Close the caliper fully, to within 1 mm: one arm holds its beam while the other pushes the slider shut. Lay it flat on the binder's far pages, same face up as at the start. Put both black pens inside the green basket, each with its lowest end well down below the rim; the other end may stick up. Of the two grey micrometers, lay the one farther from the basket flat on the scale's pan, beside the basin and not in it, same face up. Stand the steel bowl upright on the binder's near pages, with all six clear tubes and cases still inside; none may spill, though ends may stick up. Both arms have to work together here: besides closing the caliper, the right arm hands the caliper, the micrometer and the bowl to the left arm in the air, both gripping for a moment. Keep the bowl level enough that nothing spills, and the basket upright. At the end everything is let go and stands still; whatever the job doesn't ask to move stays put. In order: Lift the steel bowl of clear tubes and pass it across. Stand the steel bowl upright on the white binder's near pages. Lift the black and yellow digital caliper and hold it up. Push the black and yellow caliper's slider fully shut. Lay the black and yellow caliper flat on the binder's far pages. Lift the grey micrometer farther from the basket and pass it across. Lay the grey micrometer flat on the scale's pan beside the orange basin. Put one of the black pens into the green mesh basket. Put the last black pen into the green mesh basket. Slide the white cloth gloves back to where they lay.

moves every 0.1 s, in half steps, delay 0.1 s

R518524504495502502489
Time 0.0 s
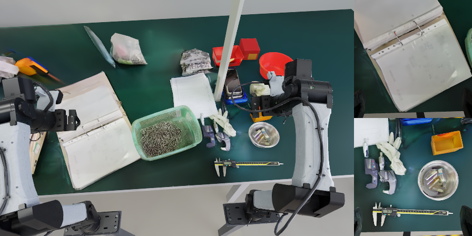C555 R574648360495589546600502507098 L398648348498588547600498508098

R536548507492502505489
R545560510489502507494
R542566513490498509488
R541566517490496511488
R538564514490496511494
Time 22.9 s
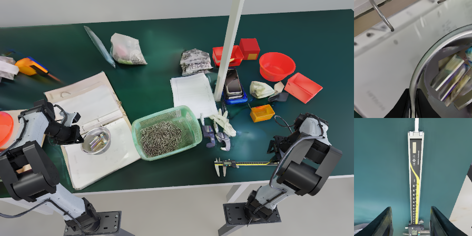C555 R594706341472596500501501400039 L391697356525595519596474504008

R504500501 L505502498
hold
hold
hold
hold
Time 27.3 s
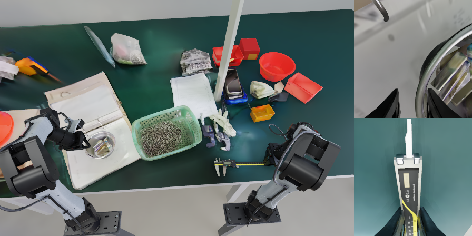C555 R593719339473596500501500400016 L393706354531594514595468505029

R507462511 L495422513519506511500
R510442519507500498490 L523414500517512511500
R504416523510498497490 L547416500517518511500
R500398530515498493490 L561424507520520509500
R494392528516496491490 L564440506516520508500
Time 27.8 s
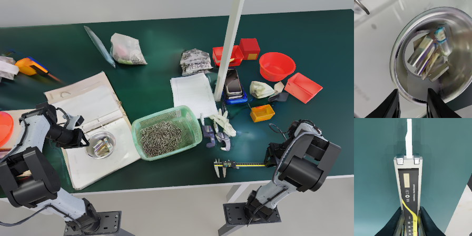C555 R591713337471595494502494400016 L399694351529594517596471498029

R473408528515492493490 L566450500514518507500
R453424530515490495490 L570456496512516507500
R439434527514488497490 L570460489511514506500
R432442529514488497490 L573470482509514505500
R427446531515490499490 L572480477507516505500
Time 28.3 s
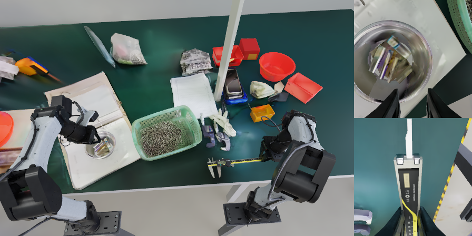C555 R581702338474596492512495401016 L414685351528594521595476480029

R421450529513490500490 L573484473505516504500
R418450528512492502490 L571486475507516505500
R413450528513492505490 L573488475507514505500
R413448528512492507490 L570488477509514505500
R409448527512492507490 L571486481509514505500
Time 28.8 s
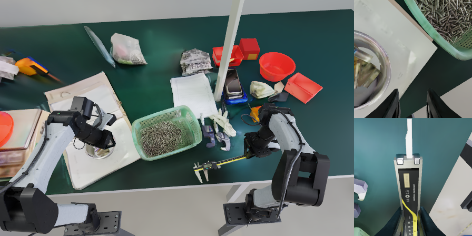C555 R565698339478597489526495404016 L432681345529594520591480464029

R408448526512492509490 L570486483511514506500
R406448525511492510490 L569486485511514506500
R406448525511492510490 L569484485511512506500
R405452523507492511490 L571482485511512506500
R403456520505492510490 L572478490513512505500
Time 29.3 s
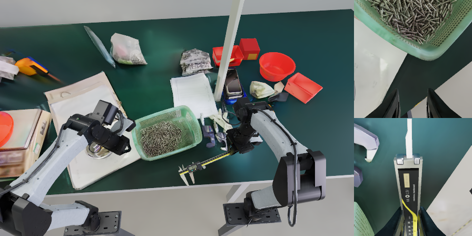C555 R548694341480597489539498408016 L448680339528594518585485449029

R401456520504490512490 L573472497516512504500
R401454520504490512490 L576468502518514502500
R401452520504490512490 L578468503516514502500
R400452517502490511490 L580470501516514502500
R400454517502488511490 L582468502516514502500
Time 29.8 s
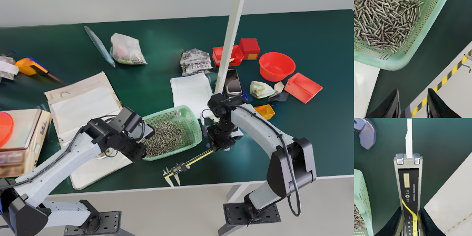C555 R530690343482597487550498413016 L464678333528594519576490436029

R405454516502488511490 L578468503516512502500
R428460512502494511490 L554472509513506500500
R438462512502496513490 L545474510513504498500
R443462509502496513490 L543476511513504498500
R443462511503494514490 L546476508511506498500
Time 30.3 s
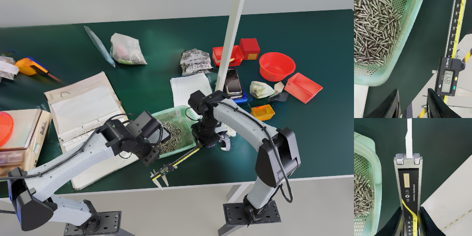C555 R517688345483597485557497418016 L476676331528594520569495428029

R446462508502494513490 L541476511511506498500
R453462506502496513490 L536478511510504497500
R457464506502498513490 L532478512510502497500
R462466505502498513490 L530478511510502497500
R462466505502498513490 L528480510508502496500
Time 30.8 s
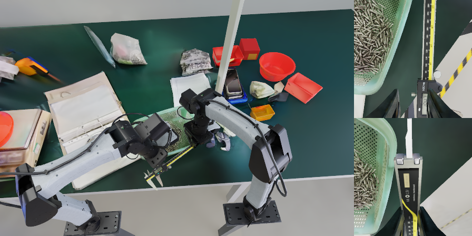C555 R511687345483597485561498420016 L481675330528594521565498424029

R461466507502498511490 L528480510508502496500
R462466505500498511490 L526480511507502498500
R468468505500498513490 L521480512507500498500
R476470506502500513490 L515482512507500498500
R479470505502500513490 L509484512505498498500
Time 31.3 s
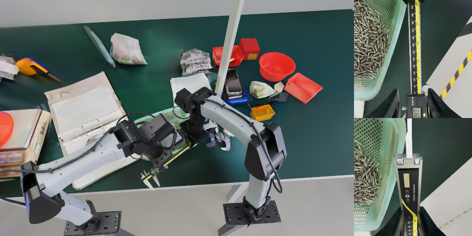C555 R508686346484597484562497422016 L485674329528593522563499422029

R480468503502500513490 L509484512505498498500
R482468504502500513490 L509484512505498498500
R481468506502500513490 L509484512505498498500
R484474503500500511490 L505488508
R489484500500500506490 L505494504
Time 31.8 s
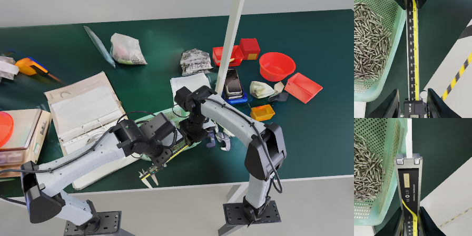C555 R506684346481597485562500422016 L486673330529593523564500423029

R496492501 L501498503
R497496501
hold
hold
hold
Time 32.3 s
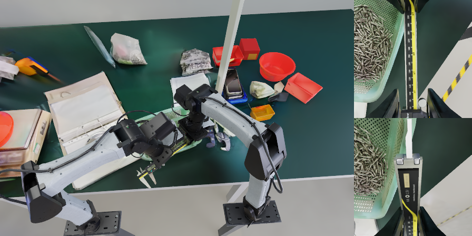C555 R505682346479596485562501422016 L486672331529593524564500423029

hold
L506528506
L510558514
L505564510
L490578498493500508500
L491574495495500507500
L489556494496500505491
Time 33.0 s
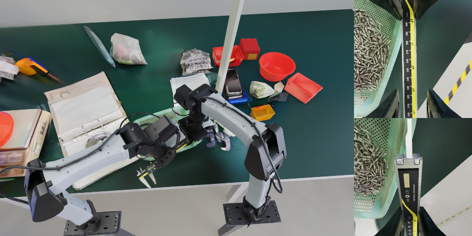C555 R505682346479596485562501422016 L489679333531591526564500423029

L486540493495500507491
L489526496
L491524495
L491524495
L491524497
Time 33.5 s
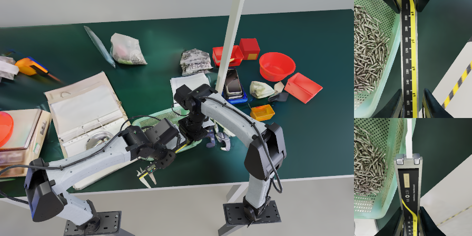C555 R505682346479596484562501422016 L489682333530592525564500423021

L473520482
L458512468
L449500458
L449484458502500494500
R505500504 L458488468
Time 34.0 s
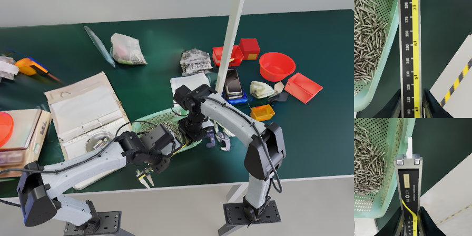C555 R504682346478596483562501422016 L483686328528593524564500423021

R507500505 L473496480
R505500504 L483500488
R506500502 L487502489
R504500501 L487502489
L487502489
L487502489
L489502490
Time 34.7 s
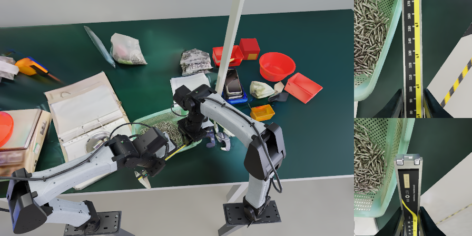C555 R504682345478596483563501422016 L480684327530592525564500423021

R506500502 L492500493
R506500502 L503494503
R505500504 L513490511
R505500504 L520486516
R506500502 L527482518
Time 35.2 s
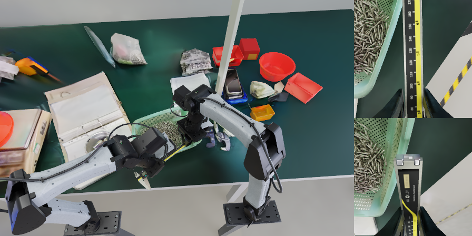C555 R504682345478596483563501422016 L479684326529592525564500423021

R506500502 L530478522
L534472523504502495500
R498498495 L534470523505502493500
R493498491 L527474518505502493500
R491496490496500505490 L521478514505502491500
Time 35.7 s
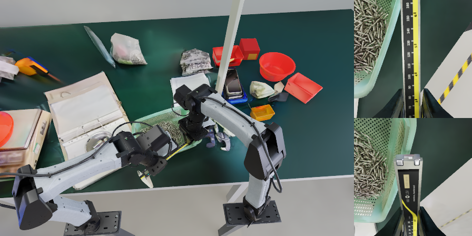C555 R506683347481597486562501422016 L480684327526594522564500423021

R491496490496500505490 L519480511505502491500
R491496490496500505490 L519480511505502491500
R493498491 L519480511506502494500
R496498494 L519480511506502494479
R498498495 L519480513505500491479
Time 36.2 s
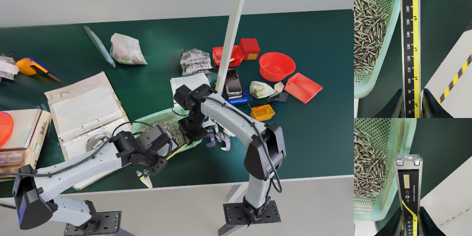C555 R505683347480597485562501422016 L480684327526594522564501423018

R499498496 L519480513505500491485
L517480511505502493485
L517480511505502493485
L516482510505500493490
R497504497 L514486509505498493490
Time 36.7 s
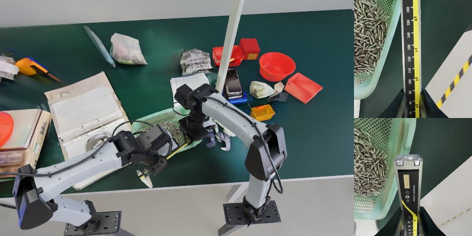C555 R506682347479597486562502421016 L481684327526594523563501423016

R496506494 L512488509502498494490
R496506494 L510488508502498494490
R496506494 L511488506502498494490
R494506494 L509488505502498494490
R494506494 L509488505502498494490
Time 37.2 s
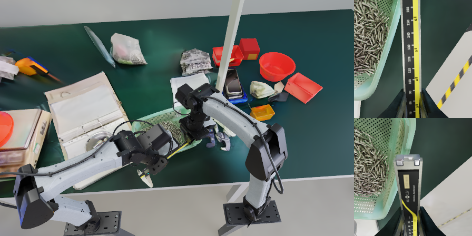C555 R506682347479597486562502421016 L481684327526594523563501423016

R496506494 L509488505
R496506494 L509488505
R496506494 L509488505
R494506494 L509488505
R496506494 L509488505
R496506494 L507488505
R496506494 L508488503
R494506494 L509488503
R494506494498500499522 L507490505
R494506494498500499522 L507490505
R496506494498500499518 L504492501
R509504510504500495500 L475526482493502512490
R511504510505500493500 L476528485493502512490
R510506512505500493500 L478528485493502512490
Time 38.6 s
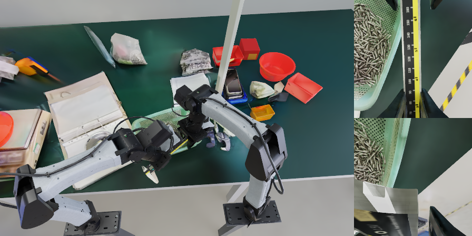C555 R504682344476595482562501422037 L485679330533590527565499424016

R511494510506500494500 L481524489496502511490
R512484509504500495500 L484522490497502509490
R509468510506500496500 L488518493498502506490
R507452511507500498500 L493510495
R506454519516500504500 L471506515499500502490
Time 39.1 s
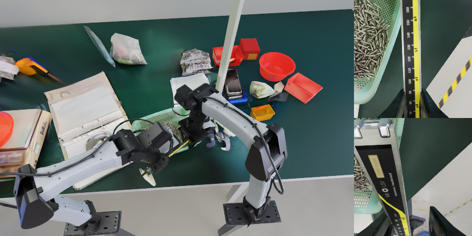C555 R505679344478596481562499422037 L483682328529593524565500424016

R507462522519500505500 L450502533502498501490
R511464523525498507500 L430502547502494501490
R512464519523498506500 L450498533
R523480519522494499500 L453500530501500498490
R534502519520488492500 L448502532499500497490
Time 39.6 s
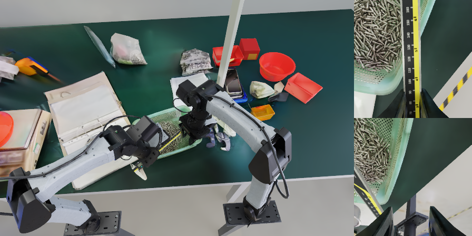C555 R505674345474596488562507422037 L473683335526593527568502427016

R539516521521484489500 L433504544499496497490
R534510517518486492500 L453500530
R537506520520484492500 L456500529499502496490
R543508522522484491500 L450500531499502496490
R548512521523482489500 L436502543499498496490
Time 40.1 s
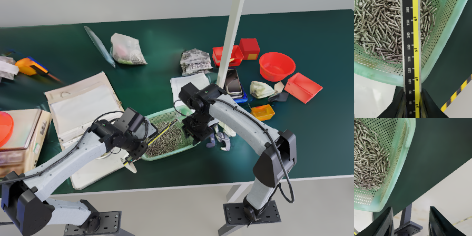C555 R509677346478597493568510427037 L461684342524593527572502430016

R540508519519486490500 L456500529
R539508521519484490500 L456502527501502496490
R541510523521482489500 L450504531499502496490
R547514523522480487500 L436506543499498496490
R539506521519484490500 L459504532
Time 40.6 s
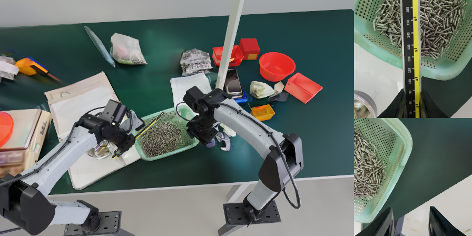C555 R515681347483599500575513435037 L448684350523593529575502434016

R541506521519484490500 L462506535499502497490
R543510522519484488500 L455506541
R548514521522482487500 L440502555499498496490
R540508519517486489500 L460494545502500494490
R540506519517484487500 L463486550505502493490
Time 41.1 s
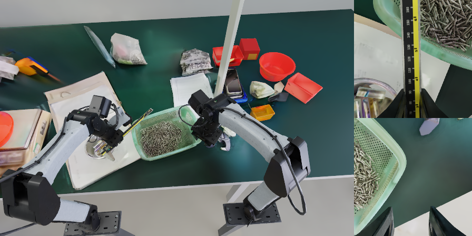C555 R520685349487599506581514443037 L435688356520594527578502437016

R543508522519482488500 L457484555507502492490
R548514521522480487500 L441486564506498494490
R541506517517486487500 L459486549504500495490
R541506517517484487500 L460486551506500494490
R543510522519484488500 L452488555506500494490
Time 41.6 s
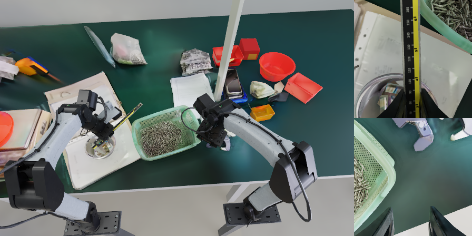C555 R526688350490599513586515452037 L424688363519594528580502440016

R549514522521482484500 L436490564506496494490
R541506517516486486500 L456490552505500493490
R541506517516484485500 L456492550505500493490
R542508519518484485500 L450492554505500493490
R548514520519482483500 L436494564506496494490
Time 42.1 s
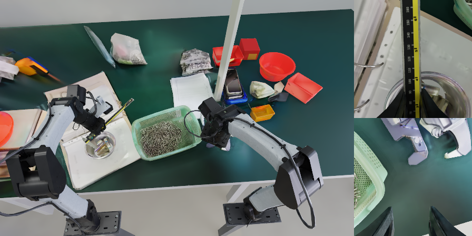C555 R531692352492598520591515461037 L413689371518594528582501443016

R541506517516486486500 L454494549506498496490
R541506517516484486500 L455496548506498494490
R542508519518482485500 L449496554506498494490
R549514518519482483500 L430500564506496494490
R541508515514486484500 L451500548504498495490
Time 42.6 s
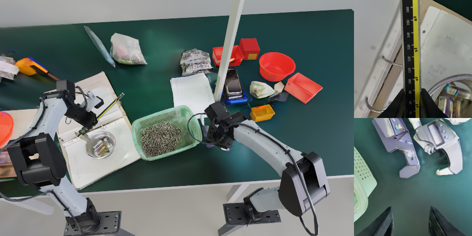C555 R536695354494596528595514471037 L401691379517594530584502446016

R541508515514486484500 L453500547504498495490
R543508518516484485500 L447500551506498494490
R550514516519482483500 L430504564508494495490
R540506512514486484500 L447504547506496494490
R540508512512484483500 L449506545504496495490
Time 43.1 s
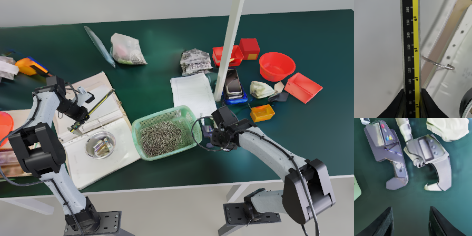C555 R542699356496593535597512480037 L389694387516594530587502450016

R541510517516484485500 L446504550506498496490
R546512514517482483500 L436506560508496495490
R539508510512486483500 L446508544506496494490
R535504510510486484500 L457508537505496493490
R532504512511488487500 L466504536506498494490
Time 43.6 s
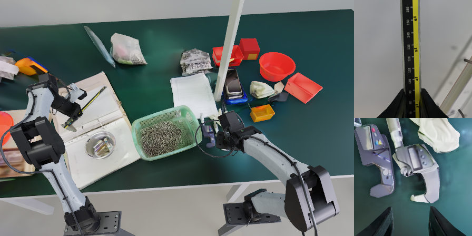C555 R547702357497591542599508490037 L378697394514594530588501453016

R532504512511490487500 L465502538508498495490
R528502510509492488500 L467504533506498494490
R524500509509492488500 L471504528505498493490
R523500508508494490500 L476502525506498494490
R521498508508494490500 L478500524506500494490
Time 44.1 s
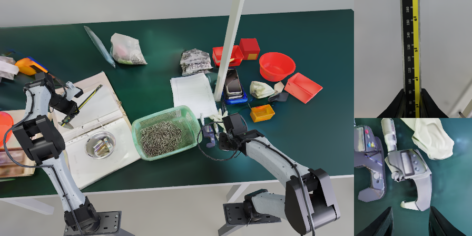C555 R550704358497589546600505496037 L373698398514594531589502455016

R521498508507496492500 L481500523506500494490
R521498508507496492500 L480502525506500494490
R521498508507498492500 L480504520506498496490
R518498509505498493500 L485502518504498495490
R516496508505498493500 L488498515505498493490
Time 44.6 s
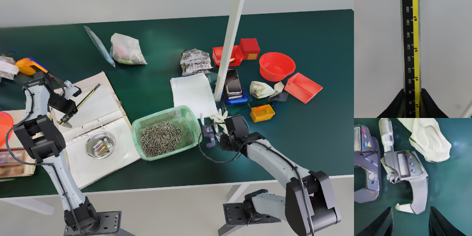C555 R552705358498588548600503498037 L370699400514594531589502455016

R514494507504500495500 L491498514506500494490
R512496507504500495500 L491498512506500496490
R512496507 L491500512506500496490
R513496505 L491498512506500494490
R509496503 L494500511506500496490
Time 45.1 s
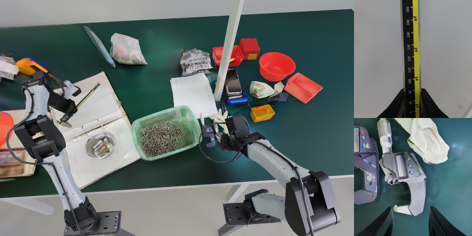C555 R552705359498588548600503499037 L370699401514594531589501455016

R508496503 L497500508
R506498502 L500498506
R504498501 L502498507
L500498506
hold
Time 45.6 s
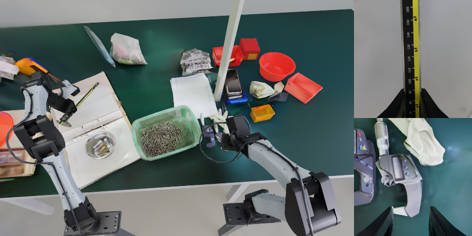C555 R553705359500587549600501499037 L369699401516593533590500455016

hold
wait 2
R504524506
R507542511
R508546503
R503548497490498498500 L503514503
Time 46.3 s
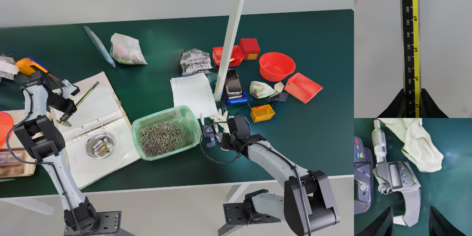C555 R554707361500585552600501498037 L369699402516593534590501455016

R497540501494498500500 L505526508
R497536503494498500500 L509534505
R497534497494498500500 L514544497491500497490
R497528497494498500500 L516544491489498494490
R499526497494498500500 L514544490489498496490
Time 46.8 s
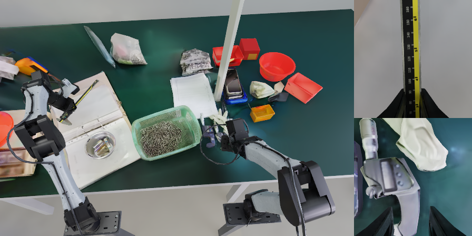C555 R555713362501586551600501498037 L367700405514592537589504456016

R498528499494498500500 L514540490491498497490
R498530499 L516540491491498497490
R498530499493498502500 L519544490489498496490
R497526497493498502500 L521542489489498496490
R497520497 L519538488489498496490
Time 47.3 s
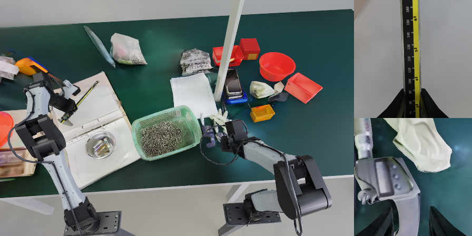C555 R555716363501586551600500497037 L367703406514592538590505456016

R494516494 L520532486489498496490
R493514495 L518528485489498496490
R493514495 L516526485491498497490
R493512495 L516526486491500497490
R493512495 L513520488492500497490
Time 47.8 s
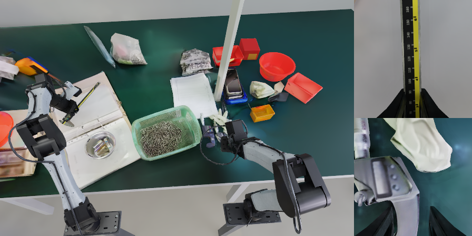C555 R555717363502586551600500497037 L368705406515592536590503456016

R495510496 L510512491494500498490
R495506496 L509510493
R496502499 L506508494
L506506494
L506506494
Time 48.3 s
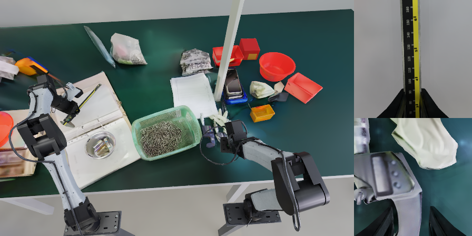C555 R555718363500587549600501498037 L368707405515593535590503456016

L506504494
L506504494
L506504496
L505504498
L505504498
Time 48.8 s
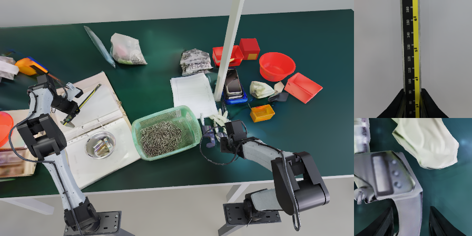C555 R555718363500587549600501498037 L368707405514593535590503456016

L505504498
L503504497
L503504497
L505504498
L503504497
L503504497
L503504497
L503504497
R500500500502500501462 L503504497499498497527
R500500500502500501462 L503504497499498497527
R502500501501500498476 L502500501498500499520
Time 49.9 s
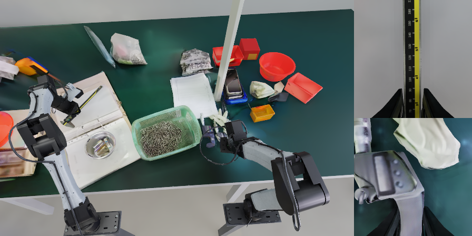C555 R554718363500587549600501499025 L369707405514593535590502457031

R502500501501500498476 L503502499
R500500500501500498476 L499498502
L496498505
L496498505
L495498507
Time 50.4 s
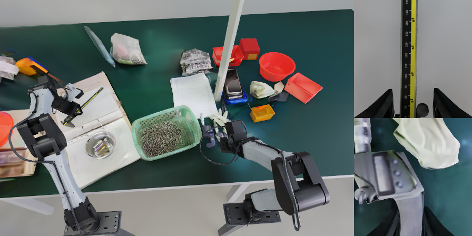C555 R554718363500587549600501499025 L370707404516593533591500457041

R503490503 L494486511
R502478505 L493474512
R502458507 L491458514
R500438513 L488444517508500503500
R488402510508490501490 L492414499511502504500
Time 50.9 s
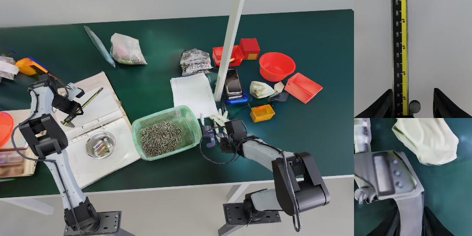C555 R555717361501589545600500499025 L371705403518594529590496456042

R474368514514480503490 L500392481514504503500
R459356525521472508490 L522394468515508501500
R445364533524466511490 L538382471523512502500
R441386523518462509490 L552388468525514501500
R443404511514460509490 L563410467522518499500
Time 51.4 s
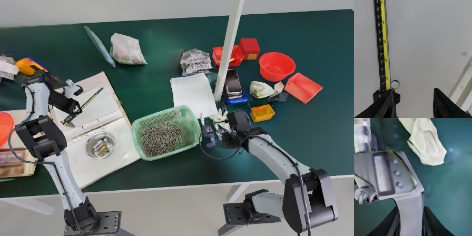C555 R553702359498590543599497510025 L377694398522593528587494451042

R441408510516460510490 L566432464518518496500
R441406510516460510490 L564440466518518496500
R439414510515460512490 L562442463518516496500
R440424508515460512490 L566440460520518497500
R441434504513460511490 L566442458520518497500
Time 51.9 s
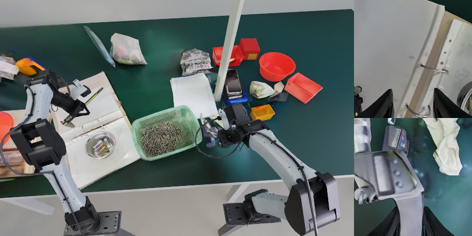C555 R546693358488590541595498532025 L392687389531591528580492440042

R440442502511460510490 L566448458521518495500
R440446502510458512490 L564456457519518494500
R438452501510458512490 L565462456519518494500
R439456499509458512490 L568462454519518494500
R437458498507458511490 L568462454519518494500
